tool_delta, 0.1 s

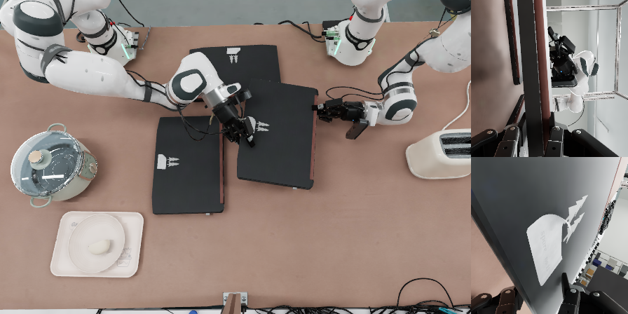R 26 920 375, 53 49 -69, 60 -79 -10, 46. L 277 938 524, -100 -6 2, 6 -100 6, 29. Camera 1052, -2 94 34, 100 2 0

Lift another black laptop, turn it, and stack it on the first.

R513501452506487505463 L498514512494484497471
